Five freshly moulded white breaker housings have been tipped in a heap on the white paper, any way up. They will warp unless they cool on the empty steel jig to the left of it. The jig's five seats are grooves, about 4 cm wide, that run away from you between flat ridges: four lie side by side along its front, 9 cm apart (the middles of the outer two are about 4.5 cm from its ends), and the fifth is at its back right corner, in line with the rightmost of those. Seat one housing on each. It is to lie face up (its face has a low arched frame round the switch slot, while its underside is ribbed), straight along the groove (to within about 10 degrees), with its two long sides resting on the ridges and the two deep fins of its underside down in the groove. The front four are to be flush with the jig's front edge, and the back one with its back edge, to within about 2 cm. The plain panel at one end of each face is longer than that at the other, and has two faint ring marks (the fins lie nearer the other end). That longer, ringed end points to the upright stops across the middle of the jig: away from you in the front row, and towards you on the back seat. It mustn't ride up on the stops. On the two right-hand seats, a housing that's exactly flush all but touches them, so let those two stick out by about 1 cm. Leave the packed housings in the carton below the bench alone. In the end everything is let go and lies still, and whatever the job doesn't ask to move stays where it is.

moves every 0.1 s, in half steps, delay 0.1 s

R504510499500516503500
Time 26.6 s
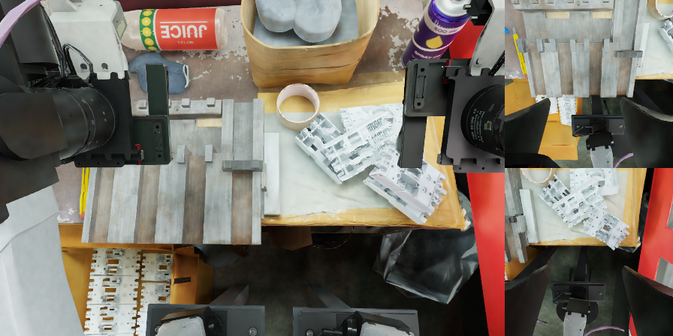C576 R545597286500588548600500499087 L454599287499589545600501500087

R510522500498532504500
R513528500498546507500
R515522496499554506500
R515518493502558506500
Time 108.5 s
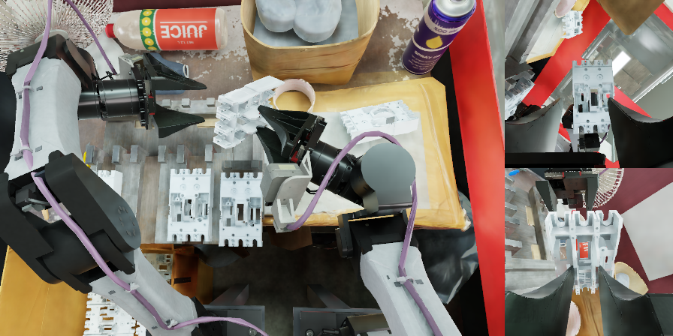C576 R490619301410498543529423557028 L469628313588540526516424563056

R494506487507488505490 L518480491
R490508485509486505490 L517482492
R493512485504488505490 L517484492
R496516485497490502490 L517484492
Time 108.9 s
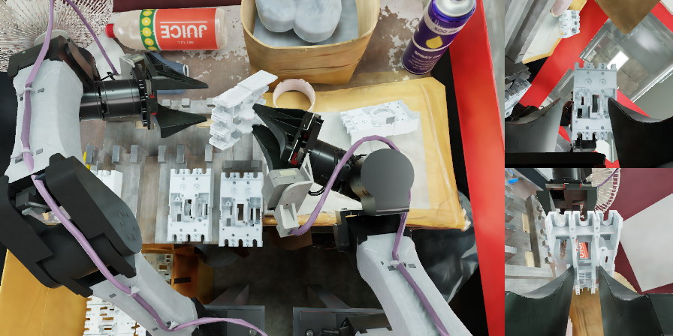C576 R488618301407493537527420553028 L470627312588539527514424563056

R502514486494494502490 L512484493
R503510488 L508490497
R504510489 L502496499
R505512491
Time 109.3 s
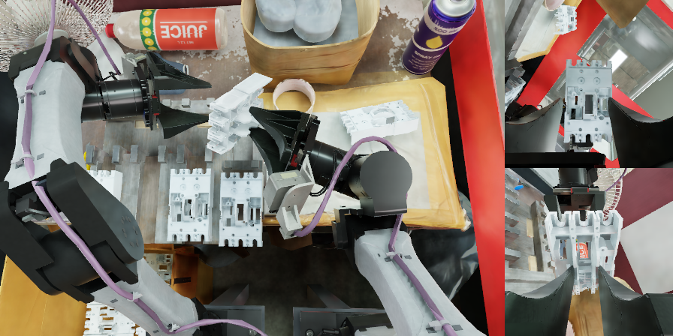C576 R488619300407492535527421554028 L471625312589538527513423562056

R505506493
R506500498
R504498499
R503496500
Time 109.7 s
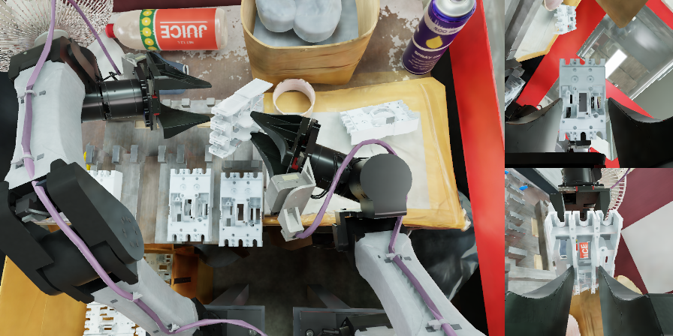C576 R488620299407493535527421556028 L471625312589537527513423562056

hold
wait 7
L513500490502502503500
L522496483502504506500
L528490478502506506500
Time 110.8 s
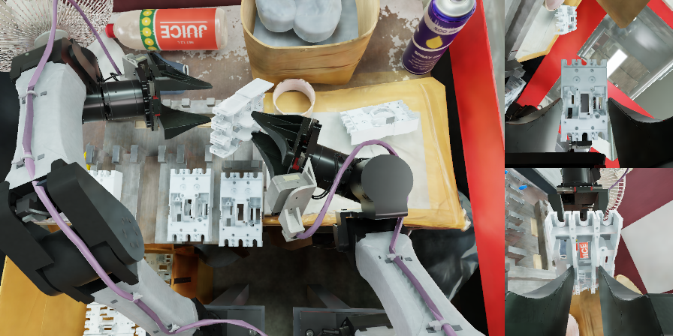C576 R488620299407493535527421555028 L474626310589538526515423562056

L522486480503504508500
L519490485502502506500
L516496488
L517496489
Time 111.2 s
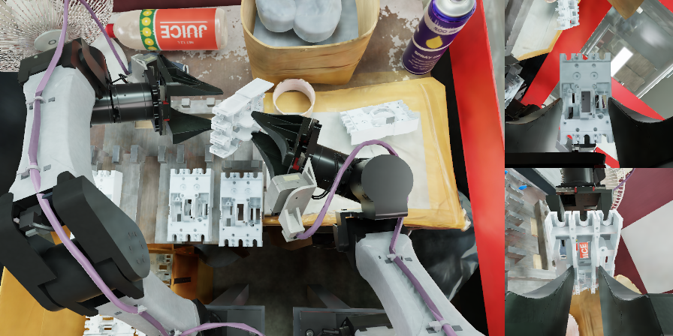C576 R488620299407493535527421555028 L477624308589539525517422559056

L513496490
L513494490
L513496490
L511496491
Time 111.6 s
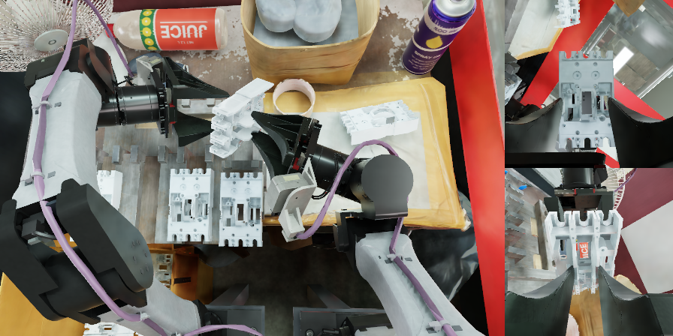C576 R488620299407493535527421555028 L479624307589539525518422560056

L508496494
L503496498
hold
hold
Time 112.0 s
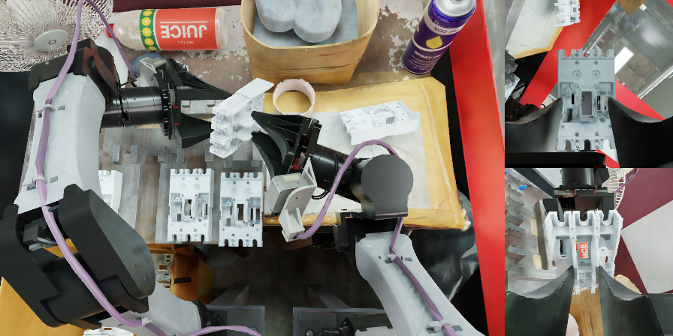C576 R488620299407493535527421555028 L480624307589539525517422560056

hold
hold
hold
hold
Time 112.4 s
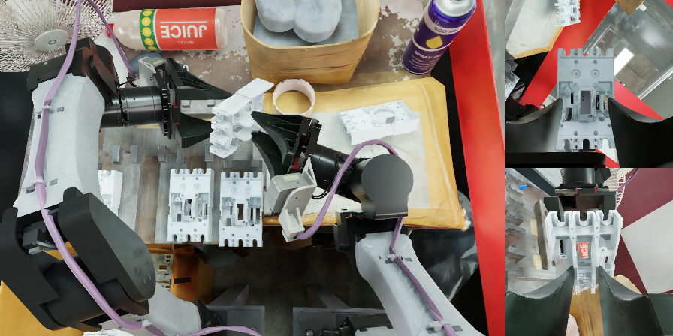C576 R488619299407493535527421555028 L480624307588540525518422560056

hold
hold
L502500499500500500460
L502500499500500500460
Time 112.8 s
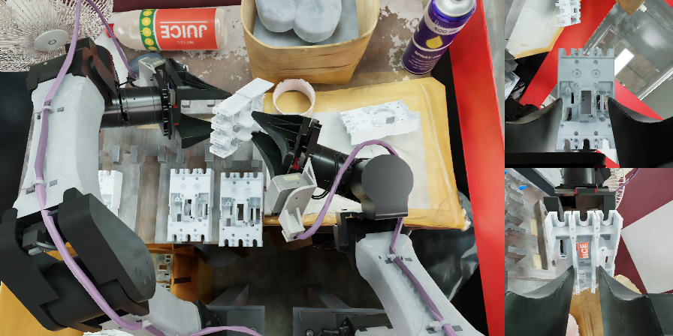C576 R488620299407493535527421556028 L480624307588540525518422561030

L500500500502500499461
L500502497500500500481
L500504497500500500482
L500504497500500500482
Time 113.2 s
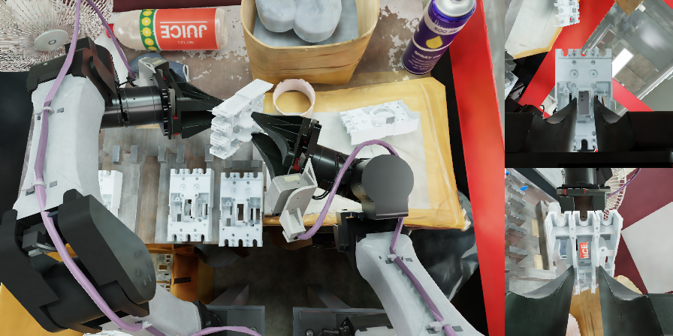C576 R488620299406493534527421556028 L480623307588540526517422560020

R500498503502502499521
R500498503502502499521
R500498503502502499518
R500504500 L498494504
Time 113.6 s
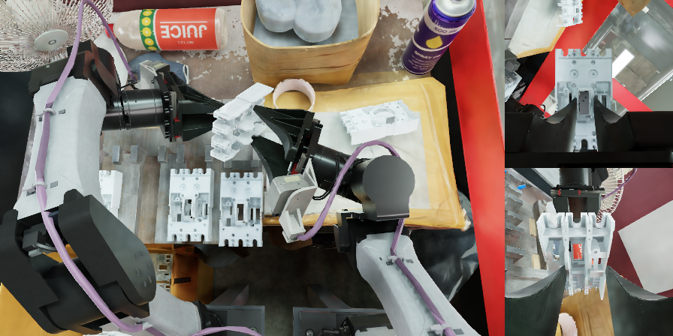C576 R489619299407492535527421554048 L480625306588541525518423562020

R500504500 L498492504
L499492506
L499492506
R515500490 L489492511
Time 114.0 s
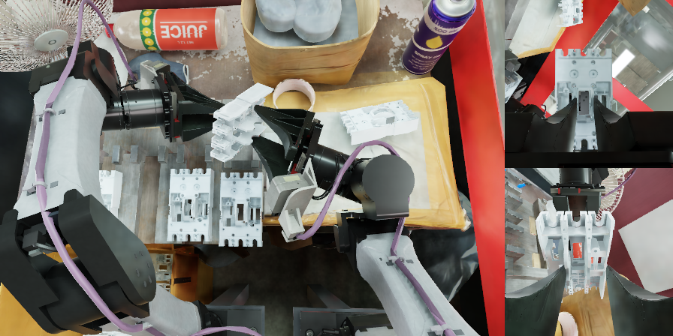C576 R489619299407493536527421554048 L480625306588541525519423561020

R531498481 L478492517
R548502470 L456492519508500507490
R557514460494498499500 L439500520511500514490
R551530462488500494500 L432506505519500528490
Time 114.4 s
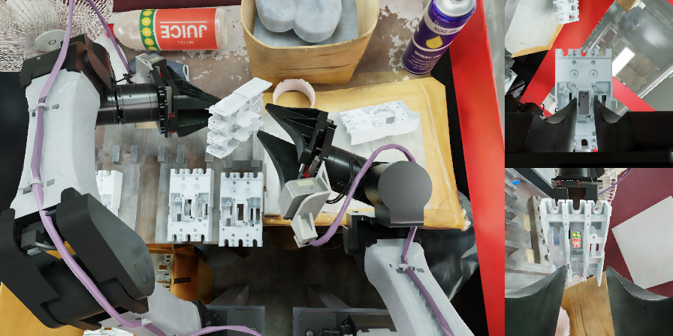C576 R497616298408492539529418550048 L475621307587542527521421558020

R538538465485500491500 L440504491524502537490
R527538473490502487500 L450498476526504543490
R524538481498504484500 L454482468531504549490
R524538489502506483509 L455476462534502550490
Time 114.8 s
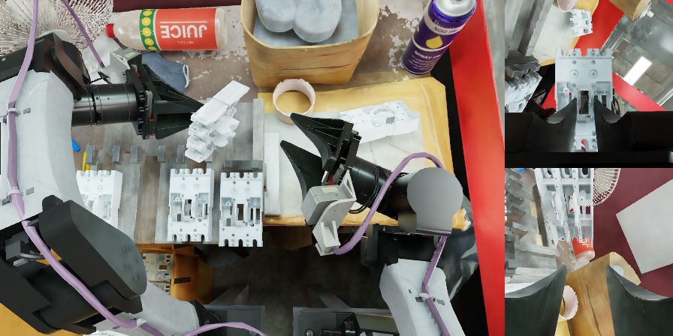C576 R503621295410501544527422557049 L468620304578555532538420546020

R528532496507510479509 L455484459531502549490
R534532501507514477506 L453500460526502549490
R539526507512516473500 L453510460523502548490
R548520516515520470500 L452516462523500548490
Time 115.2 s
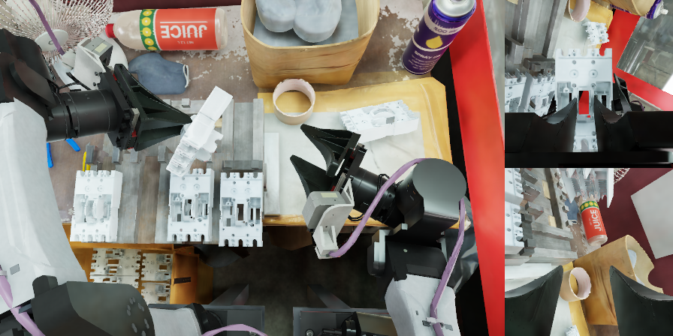C576 R508629294415513550523423559056 L463617298563565542557424531020

R550524519514522466500 L452516459523500548490
R553528519511522466500 L452518459523500548490
R556528519510524464500 L452520459523500548490
R559530520508524465500 L451526460523500548490
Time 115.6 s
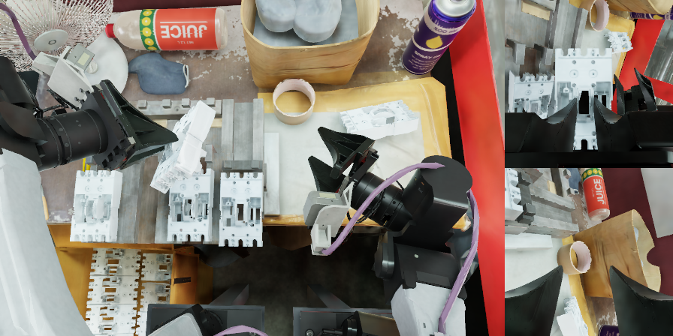C576 R515634295423525559518420557056 L458617293549570552572434520020

R560532519506524465500 L451530460522500547490
R560536519503526465500 L451534460522500547490
R559536517501526466500 L449538461522500547490
R560540514500526467500 L449540458522500547490
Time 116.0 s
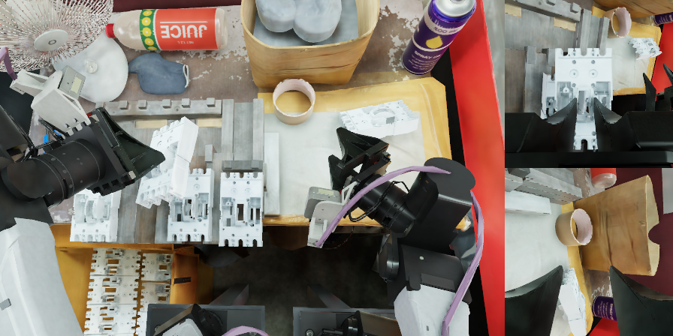C576 R525640298439538570510416553056 L451621286531570565588453509020

R561548510495528468500 L451542460522500547490
R561556506494528469500 L451544460522500547490
R561564503491528469500 L451546460522500547490
R557574501488528471500 L453550460519500546490
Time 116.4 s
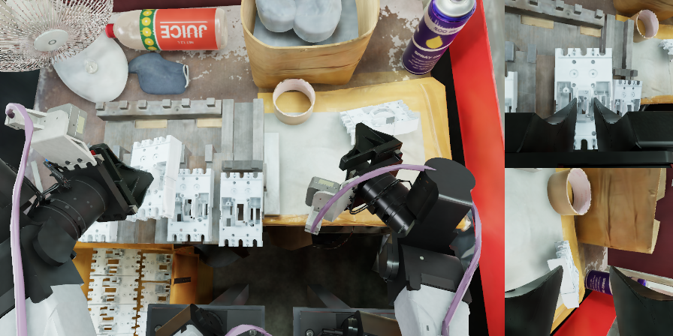C576 R533643301455544577503414551056 L446626280517564575596471503020

R550574499486526476500 L457548465517502540490
R538564496486520483500 L467538475512502531490
R522558498489512489500 L475536484507502522490
R508552501491506495500 L483534491504502515490
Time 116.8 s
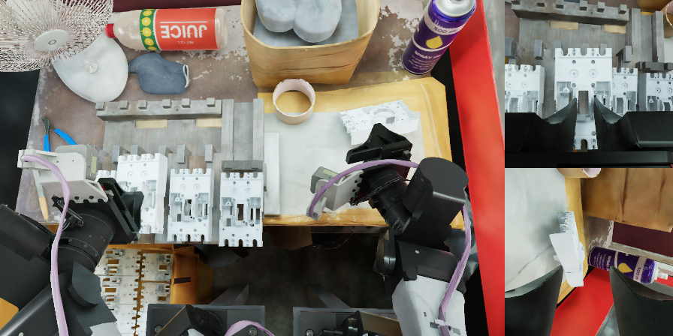C576 R541648303472550582499415552056 L441632276505559581600490501020

R499554498489502499500 L485534491503500510490
R495552497489500499500 L487530493501500507490
R493546495490500500500 L488526494502500506490
R492544493490500500500 L489524496502500506490
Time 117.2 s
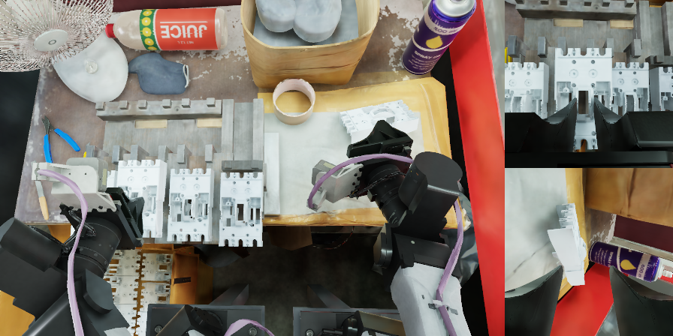C576 R543651305475552582499415553056 L440635275504557582600494500020

R492544493490500500500 L488524494502498506490
R492544493491500502500 L488524494502498506490
R491540492490498503500 L489518496
R490538487490498503500 L492514496
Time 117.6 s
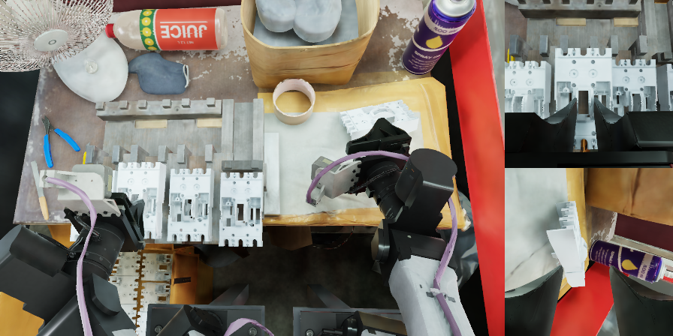C576 R543652307477552582498416553056 L439638274502556583600497499020

R487534487491496505500 L492508499
R487532487491496505500 L492508499
R487532487491496505500 L492508499
R487530487491496505500 L492508499
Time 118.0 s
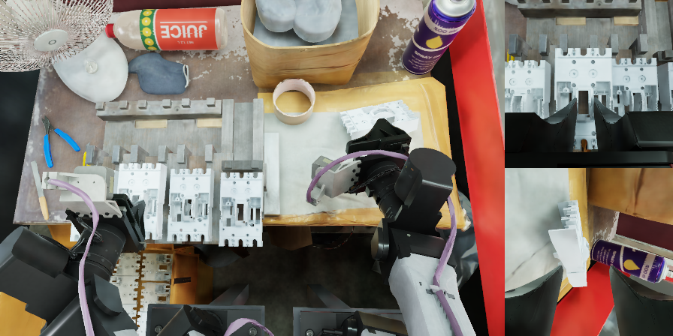C576 R544653307477553582498416554056 L439638274502556583600497499020

R487526487492496503500 L493508498
R490518490495496504500 L494506499
R491510495 L497504500
R493504498
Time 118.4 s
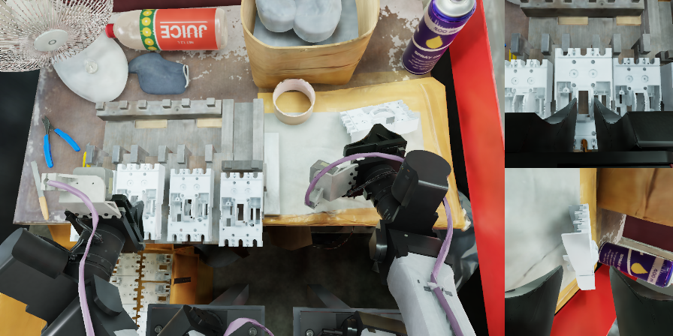C576 R542656305476556579498418557056 L439638274501555583600498500020

R497500500
hold
hold
hold
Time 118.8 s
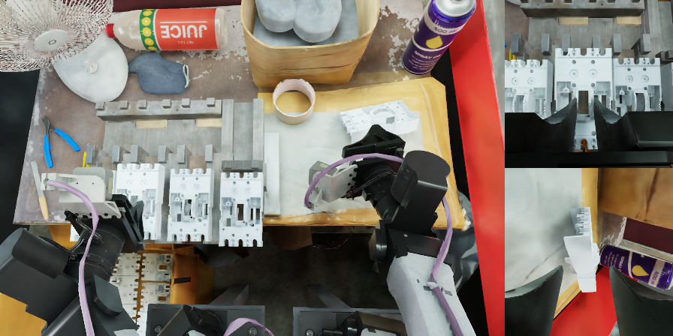C576 R542656305474555579498418557056 L439638274501555583600498500020

hold
hold
R514510499501492492500 L498510491500500497490
R527520499502482483500 L499518483502500496490
R521518501502482483500 L502532486
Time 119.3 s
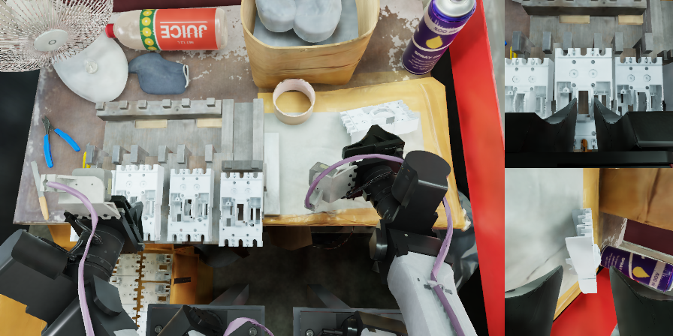C576 R543658305474557578496419558056 L437640272500556583600497502020

R508506507503486488500 L509538495503506498490
R499496511505490493500 L506532508504506499490
R501494512505496496500 L500522516504506499490
R503492513 L501510514
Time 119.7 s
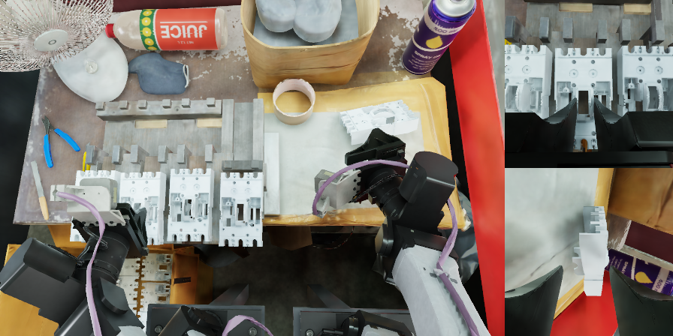C576 R544661305471558576489419558056 L436646272499555584600499502020

R503492513 L506506508
R502498522 L511502504
R501502527 L510500503
R501504530 L510500503
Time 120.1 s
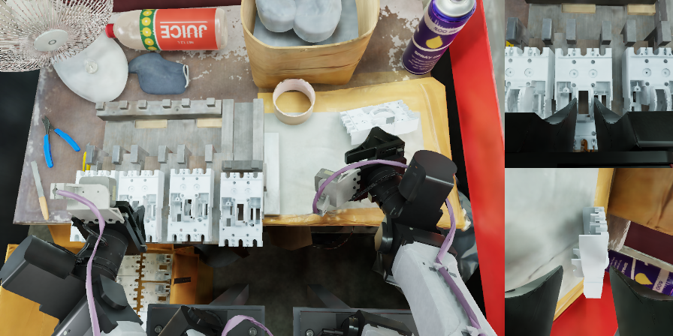C576 R544663306471558576489419557056 L436647273500555583600498502020

R501498530 L510500503
R504492530 L508500501
R506488533505504496500 L506500501
R507486538506504498500 L504500502
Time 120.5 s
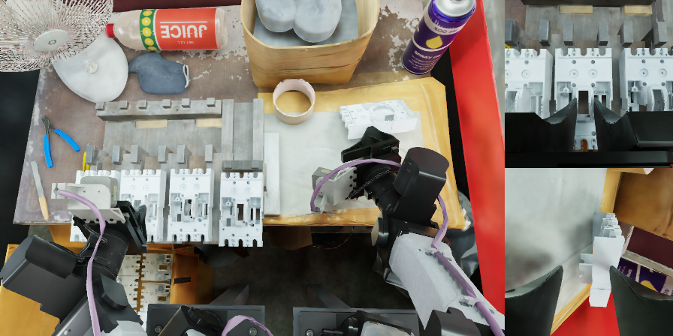C576 R543665308470558575488419558056 L437647273501555584600497500020

R507486538506504498500
R508486532504506499500
R508484527503506498500
R509482524504506499500
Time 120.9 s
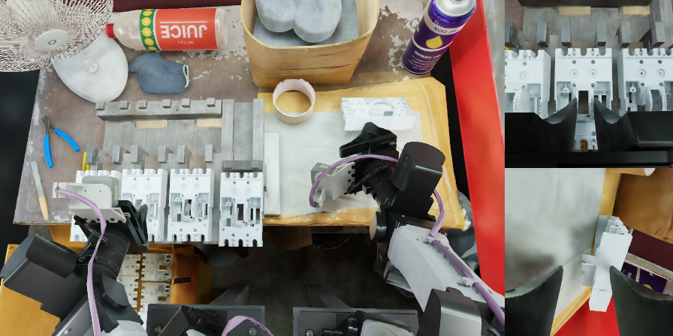C576 R542666310470558575488419558056 L437647273502554584600497499020

R510480523506504498500
R509482521504504499500
R509480521506504498500
R508484517503504498500
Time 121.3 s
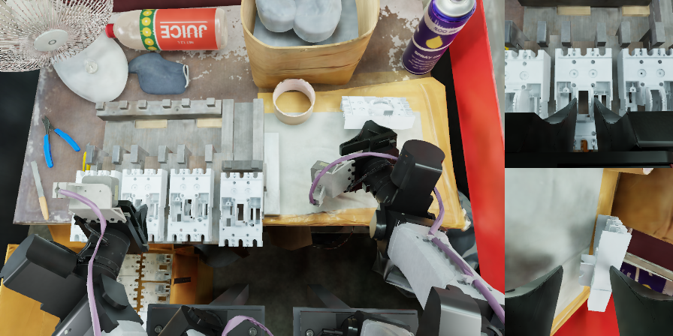C576 R543665312471557577488418556056 L437647273502554584600497499020

R505492509
R504496505
hold
hold
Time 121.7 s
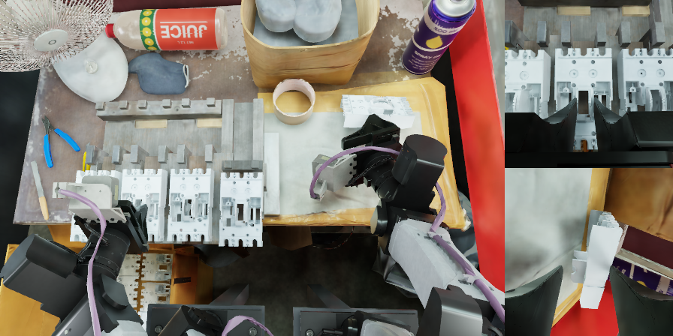C576 R544664313472557577488418556056 L437647273502554584600497499020

hold
R496488501499504506516
R491474505500506510516
R489462511503508513509
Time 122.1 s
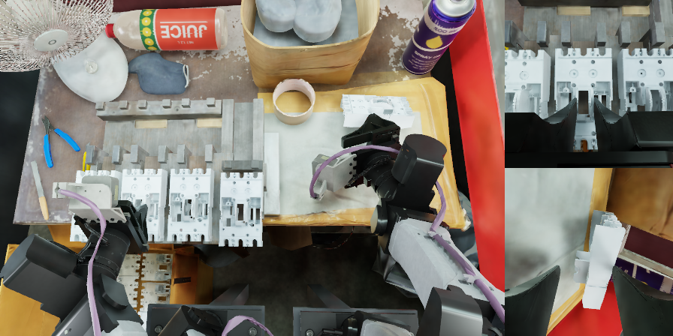C576 R543664312472559576491420559072 L437647273502554584600497500020

R490452520507510515500
R492462519507510515500
R493476513505510516500
R494486512504508512500
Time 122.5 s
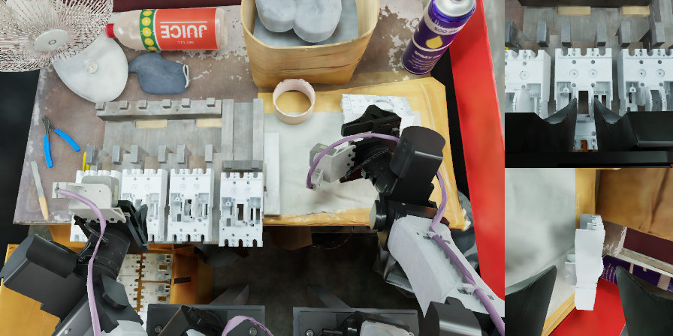C576 R541660315471555578500418558072 L437647273502554584600497500020

R495490517503504508500
R496500518
R499508518
R500508513
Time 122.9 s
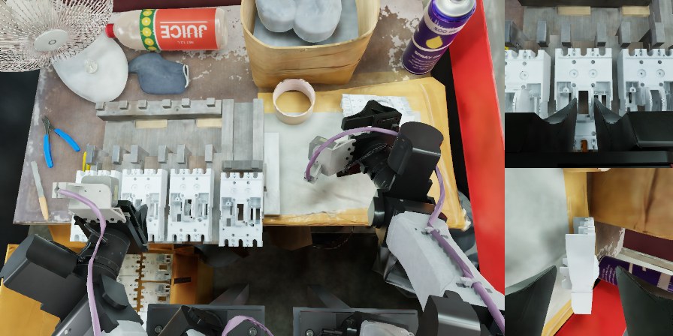C576 R541661317471554579502418557072 L437647273502554584600496500020

R499508511
R500506513
R499506511
R499508508502500499491
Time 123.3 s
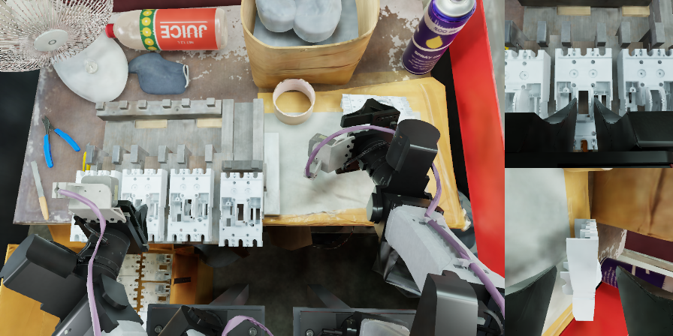C576 R541662319471554579503418557070 L437647273502554584600496500020

R499508508502500499491
R499506508502500499494
R499502506
R498498504
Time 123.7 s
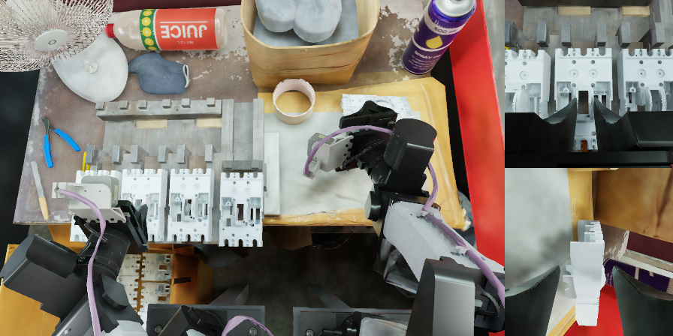C576 R541664319472555579502418558064 L437647273502554584600496500020

R500496503
R500496503
R500496503
hold
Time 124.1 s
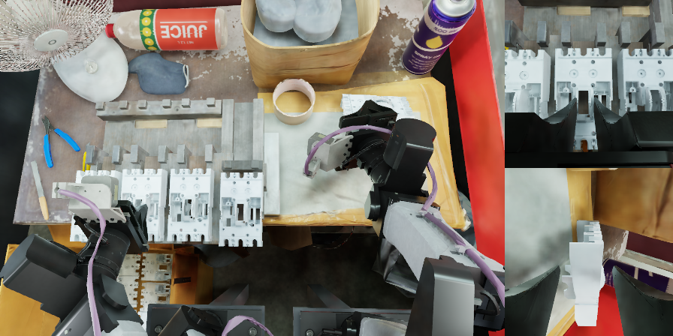C576 R541663320472554579502418557064 L437647273502554584600496500020

hold
hold
hold
R498500501501500502460 L499500498500500500522
R498500501501500502460 L499500498500500500522
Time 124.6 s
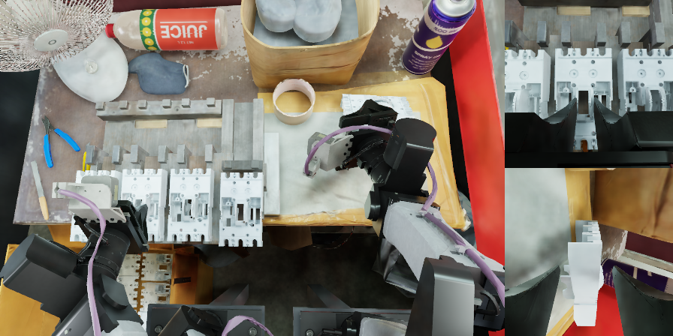C576 R541663320472553580502417556039 L437647273502554584600496500031

R499502498498500501460 L499500498500500500518
R498502497498500501470
R499502498498500501470
R499502498498500501470
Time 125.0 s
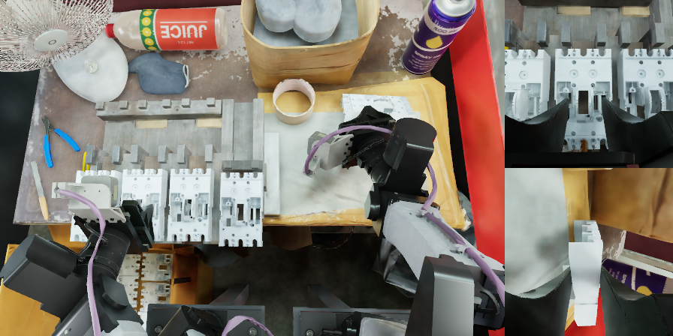C576 R541663320472553580502417556031 L437647273502555584600496500041

hold
R498486501 L498478507500500500516
R498470504 L494454512500500500516
R499448498 L489424511501500504510
R498426494 L487404513503500508500
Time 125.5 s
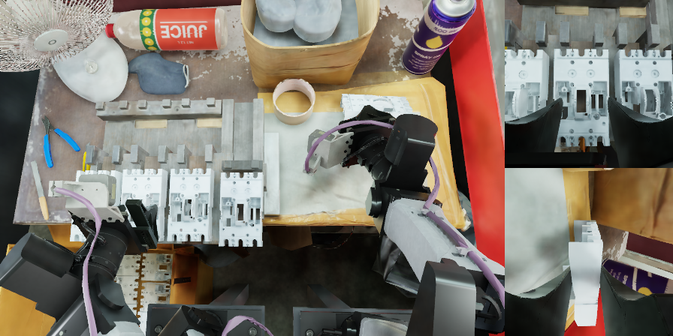C576 R541662319471557577503420560031 L437642274503556583600494500056

R491404492512496499490 L504396518502506506500
R481386495519492498490 L520392525498514504500
R465394492524484499490 L536408536494522502500
R453412486524478501490 L544424539492524503500
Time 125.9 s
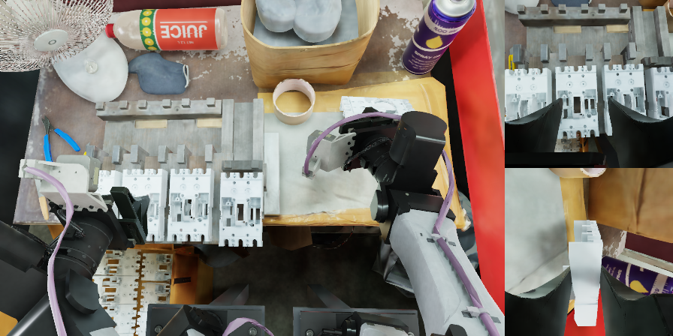C576 R538650315468555577502419559031 L443625277513558581599493489056

R450436481520476502490 L544444537491522502500
R441450470517474502490 L547450537491522502500
R435460462517470502490 L550452537490524500500
R437468458514470502490 L550452537493524501500
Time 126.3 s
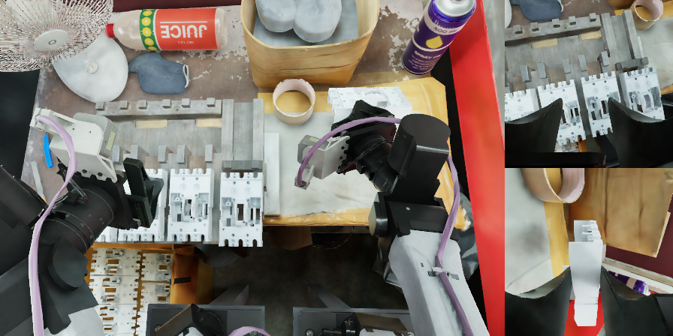C576 R529641312458548577499415552031 L453618283527563573596489474056

R434474455514470502490 L552454540492526499500
R431472455514468502490 L556456542490528500500
R435474457514470502490 L552460540492526499500
R435472457516470500490 L555464541493526501500
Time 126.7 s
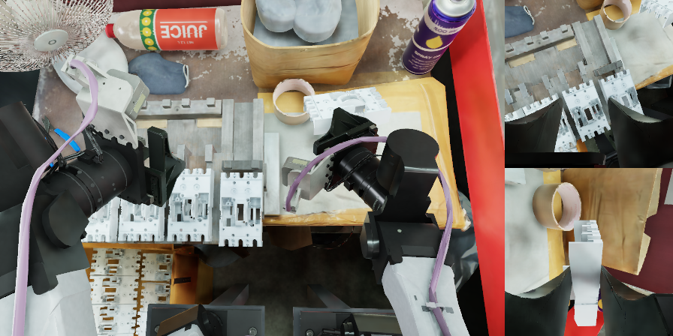C576 R520637307448543573495413548031 L462613289539567563590485460056

R432474452516468500490 L559464543492528499500
R440478456516472500490 L554468539492526499500
R438476454517470502490 L556472542492528499500
R436476451515470503490 L563474542492530499500
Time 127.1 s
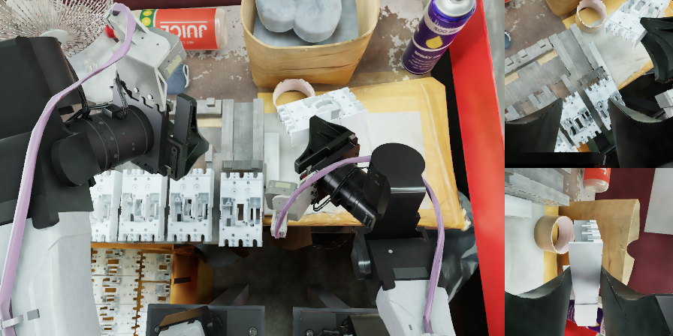C576 R510633301437538568491410542031 L471609294549571550583479448056

R441476457514472502490 L558476541496528498500
R441474457517472502490 L558482538496530498500
R444478458514474502490 L557484537495530497500
R447480458514474502490 L558484535498530497500
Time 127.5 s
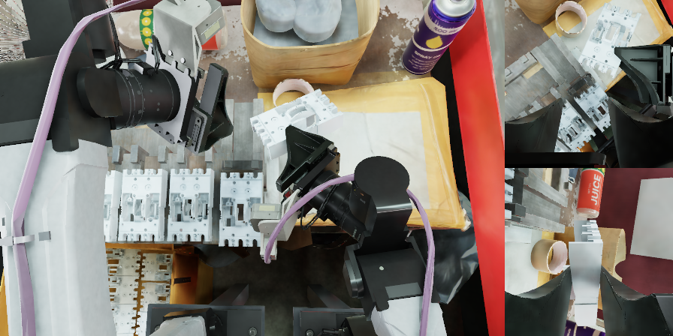C576 R500629295427533560488407536031 L481607300557573537574474438056

R466486470511482501490 L538490526502522496500
R472490474511486501490 L528496516505516496500
R473490475511486501490 L523502510505512496500
R473490475510486500490 L525504509503512498500
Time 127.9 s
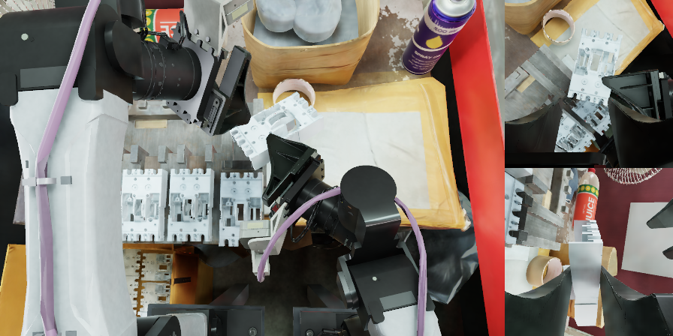C576 R493626292421529554486406531031 L486607302561573530568471433056

R478492479508488501490 L520508510503512498500
R482492481508490501490 L517510512502510499500
R485490484508492501490 L516508510503510498500
R485488484511492501490 L517508509503510498500
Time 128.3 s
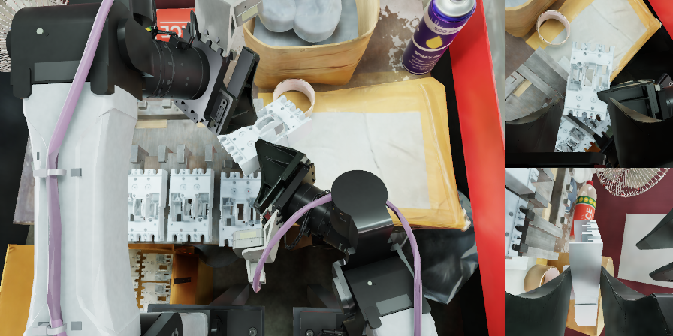C576 R490625290419529551485406530031 L488608302562573528566470431056

R485490484511492501490 L517508509503508498500
R488490484508492501490 L517510509503508498500
R493498488506494501490 L513510510502508499500
R497498490506496501490 L511512507500506500500
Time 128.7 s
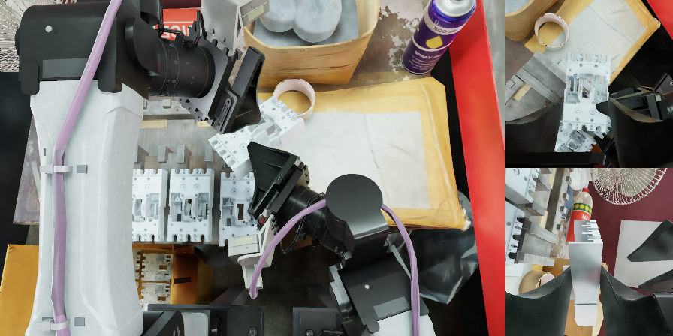C576 R488624289417527549485405527031 L489609303563573527565471430056

R498498491506496501490 L508510507
R499498493506498501490 L508506504
R499500493506498501490 L507506505
R499500493506498501490 L507506505
